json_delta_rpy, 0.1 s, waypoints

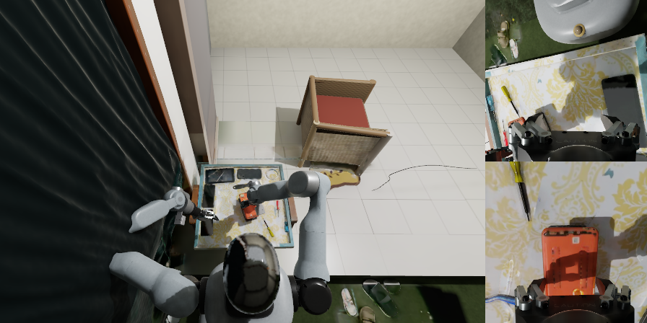R 506 -36 79, 24 12 -96, -27 96 5, 76. L 390 172 151, 0 -51 -86, 18 85 -50, 89. Camera -81 30 1390, 57 -2 -82, -2 -100 1

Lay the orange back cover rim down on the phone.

{"right": {"position": {"x": 11.5, "y": 6.7, "z": -16.7}, "rotation": {"roll": -1.9, "pitch": -0.6, "yaw": 0.4}, "grip": 0.34}, "left": {"position": {"x": 0.0, "y": 0.8, "z": -0.1}, "rotation": {"roll": 0.3, "pitch": 0.1, "yaw": -0.2}, "grip": 0.90}}
